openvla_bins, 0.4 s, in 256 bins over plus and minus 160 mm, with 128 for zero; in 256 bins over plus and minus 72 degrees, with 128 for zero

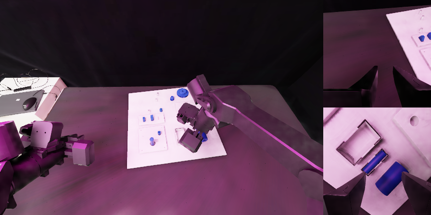R 132 86 522, -2 42 91, 58 -73 35, 46. L -258 93 424, 12 -22 97, 99 10 -10, 20. Camera 548, -3 -60 -80

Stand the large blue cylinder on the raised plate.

136 128 126 136 100 61 135 128 128 128 128 128 128 63
